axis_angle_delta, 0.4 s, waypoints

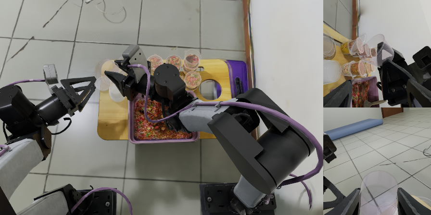R 352 109 164, 52 85 -11, 82 -53 -22, 39. L 307 169 165, 62 -76 -16, -8 -27 96, 59. Camera 60 1 727, 30 -3 -95, -4 -100 2

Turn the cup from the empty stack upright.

right position: 0.7 0.0 1.0; rotation: 0.73 -0.46 -0.51 4.0; gripper: 3.7
left position: 0.9 -0.1 1.0; rotation: -0.64 0.71 0.28 21.8; gripper: 6.0
